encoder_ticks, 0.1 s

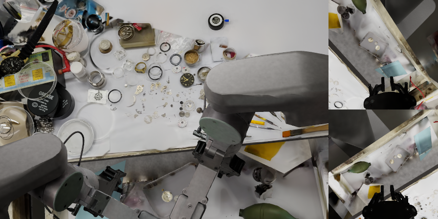R joints 61 38 -90 -114 -9 27 70, 251 -63 46, -13 19 -97, 71 70 4, 17. L joints -96 44 129 -118 -8 23 -50, 274 136 29, -4 -9 -100, -67 74 -4, 15. Camera 136 -56 844, 30 5 -95, -32 -94 -15
2744,2486,1019,751,1944,2359,2850,17,958,2548,3513,700,1954,2314,1477,15

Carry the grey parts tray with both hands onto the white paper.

2782,2427,938,767,1916,2325,2831,16,985,2504,3538,709,2009,2285,1498,16
